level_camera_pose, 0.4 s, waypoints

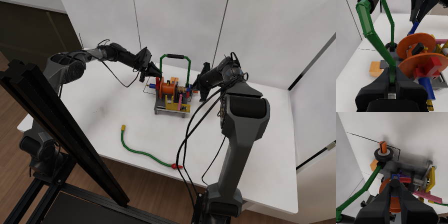R 120 656 590, -38 84 39, -15 36 -92, 15. L -39 675 687, 87 48 -13, -16 2 -99, 10. Camera 799, 0 82 57, 100 0 0
R530664398462584539485536408015 L490669422587548487484502401010

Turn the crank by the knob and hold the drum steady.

R531664399463585537485534407000 L490669422587548487485500401000
